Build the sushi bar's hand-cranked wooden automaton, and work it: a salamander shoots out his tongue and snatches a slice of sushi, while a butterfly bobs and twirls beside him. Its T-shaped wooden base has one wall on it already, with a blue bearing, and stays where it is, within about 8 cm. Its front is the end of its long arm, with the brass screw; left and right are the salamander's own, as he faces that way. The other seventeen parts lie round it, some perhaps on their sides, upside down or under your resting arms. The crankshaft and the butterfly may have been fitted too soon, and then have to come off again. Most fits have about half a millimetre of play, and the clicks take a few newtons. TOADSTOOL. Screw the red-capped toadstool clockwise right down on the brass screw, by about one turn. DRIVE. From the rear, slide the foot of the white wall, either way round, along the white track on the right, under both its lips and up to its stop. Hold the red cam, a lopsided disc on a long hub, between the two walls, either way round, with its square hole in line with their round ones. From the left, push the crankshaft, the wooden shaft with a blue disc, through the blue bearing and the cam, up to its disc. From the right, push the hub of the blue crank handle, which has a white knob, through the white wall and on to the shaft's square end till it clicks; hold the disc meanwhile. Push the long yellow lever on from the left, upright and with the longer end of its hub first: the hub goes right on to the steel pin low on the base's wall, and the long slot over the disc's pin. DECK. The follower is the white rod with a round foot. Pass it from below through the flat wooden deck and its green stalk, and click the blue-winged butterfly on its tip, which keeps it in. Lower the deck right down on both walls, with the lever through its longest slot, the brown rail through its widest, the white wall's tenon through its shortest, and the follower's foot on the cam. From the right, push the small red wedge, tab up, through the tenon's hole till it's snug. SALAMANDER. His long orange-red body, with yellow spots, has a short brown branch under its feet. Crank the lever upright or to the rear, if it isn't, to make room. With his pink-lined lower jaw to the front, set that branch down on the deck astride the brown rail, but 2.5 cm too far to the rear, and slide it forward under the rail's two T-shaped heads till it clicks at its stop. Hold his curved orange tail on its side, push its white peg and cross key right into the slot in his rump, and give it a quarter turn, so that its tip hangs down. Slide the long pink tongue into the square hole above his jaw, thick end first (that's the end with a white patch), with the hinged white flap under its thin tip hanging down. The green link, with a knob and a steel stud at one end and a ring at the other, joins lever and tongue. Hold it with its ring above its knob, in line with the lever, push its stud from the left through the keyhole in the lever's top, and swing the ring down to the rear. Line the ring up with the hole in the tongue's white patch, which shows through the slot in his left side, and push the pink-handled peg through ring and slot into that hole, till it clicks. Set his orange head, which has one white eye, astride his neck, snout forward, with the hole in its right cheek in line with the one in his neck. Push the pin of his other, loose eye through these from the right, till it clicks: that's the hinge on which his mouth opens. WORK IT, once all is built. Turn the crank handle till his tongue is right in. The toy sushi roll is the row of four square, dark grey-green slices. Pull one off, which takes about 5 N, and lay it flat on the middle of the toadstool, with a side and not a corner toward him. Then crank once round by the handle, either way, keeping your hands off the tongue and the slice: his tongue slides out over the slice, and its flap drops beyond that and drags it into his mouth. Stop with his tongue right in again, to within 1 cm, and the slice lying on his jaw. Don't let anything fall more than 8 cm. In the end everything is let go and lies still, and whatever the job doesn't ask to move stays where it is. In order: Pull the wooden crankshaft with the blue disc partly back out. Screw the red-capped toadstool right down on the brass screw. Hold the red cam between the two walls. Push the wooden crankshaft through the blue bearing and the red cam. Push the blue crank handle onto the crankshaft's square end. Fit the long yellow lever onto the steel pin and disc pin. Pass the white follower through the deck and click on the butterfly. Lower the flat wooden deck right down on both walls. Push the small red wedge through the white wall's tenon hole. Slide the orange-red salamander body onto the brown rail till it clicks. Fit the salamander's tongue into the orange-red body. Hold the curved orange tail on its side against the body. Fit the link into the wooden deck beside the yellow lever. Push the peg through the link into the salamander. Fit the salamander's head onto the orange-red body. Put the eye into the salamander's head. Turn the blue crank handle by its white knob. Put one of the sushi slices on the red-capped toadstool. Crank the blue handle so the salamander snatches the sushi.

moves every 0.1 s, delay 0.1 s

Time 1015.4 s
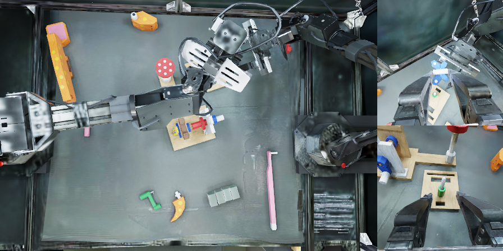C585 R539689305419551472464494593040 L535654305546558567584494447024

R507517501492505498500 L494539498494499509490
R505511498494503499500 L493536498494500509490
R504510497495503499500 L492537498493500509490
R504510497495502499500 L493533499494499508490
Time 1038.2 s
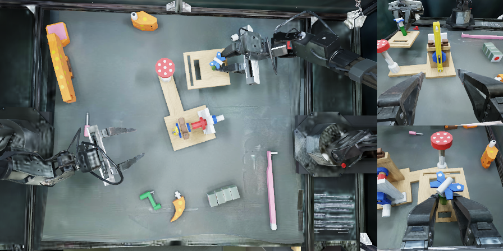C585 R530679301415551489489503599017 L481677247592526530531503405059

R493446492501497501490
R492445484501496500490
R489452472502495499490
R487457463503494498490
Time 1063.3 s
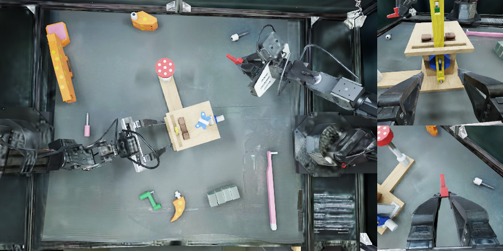C585 R546680301433566534554511584011 L499691253592526529530501405059

R483489466502476499490
R486490465502477499490
R488491464502477499490
R491491464502476498490
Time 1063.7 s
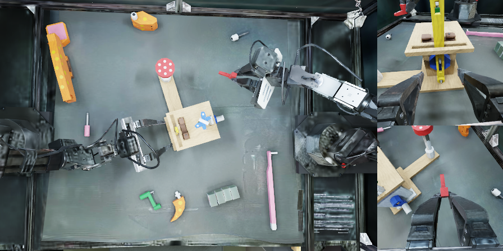C585 R542677290427566517529507596011 L499691253592526529530501405059

R494492464502476498490
R497493464502477498490
R498494466502478498490
R498496476501485499490
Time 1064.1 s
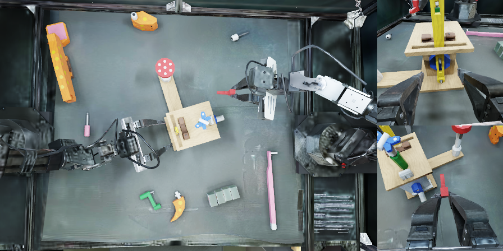C585 R541674278427568498501503600011 L499691253592526529530501405059

R500497479501487499490
R500497480501487498490
R500497480500487498490
R500497482500489499490
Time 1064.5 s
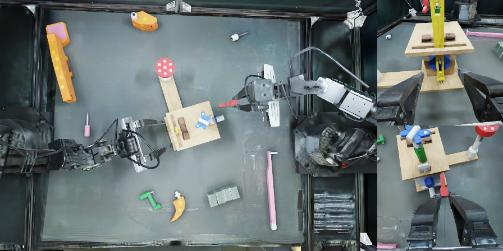C585 R542674272430570489486501599011 L499691253592526529530501405059

R497500486499493500490
R495502489499495500490
R493503490499496500490
R493505491499497499490
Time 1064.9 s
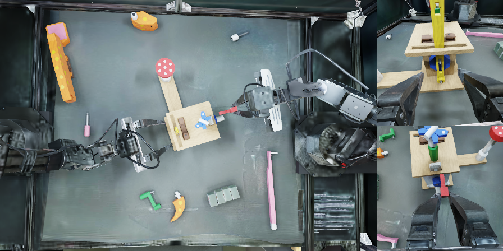C585 R542674268431571485478500598011 L499691253592526529530501405059

R492506491498497499490
R493504493498497500490
R495503495
R497501497
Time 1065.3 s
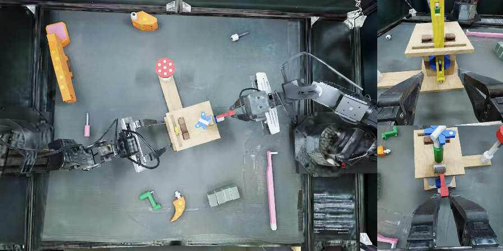C585 R540675267432571483475500597011 L499691253592526529530501405059

R497501497
R497502496
R497501497
R498500497
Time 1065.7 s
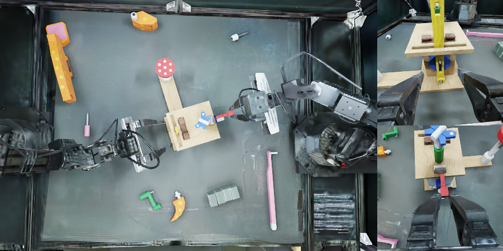C585 R540675266432571482475501597011 L499691253592526529530501405059

R499500498
hold
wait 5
R499502500 L506502502
R499503499 L511503504
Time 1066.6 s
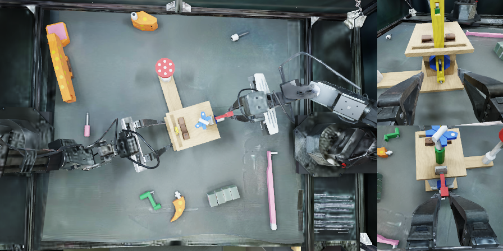C585 R540675266432571482475501597010 L500690253592525529530500404059

R499503499 L509505504
R499504499 L507508504
R500505500 L508509503
R500505500 L508510503
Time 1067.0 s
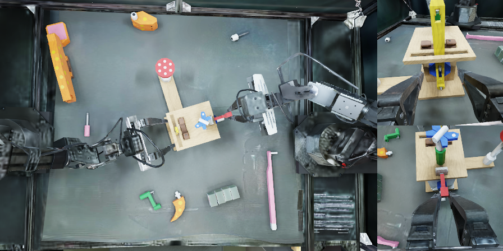C585 R539676266432571481475501597010 L504690254593525529530500405059

R501505499 L506509503
R502505499 L506509503
R502506499 L506508503
R502507498 L506509504
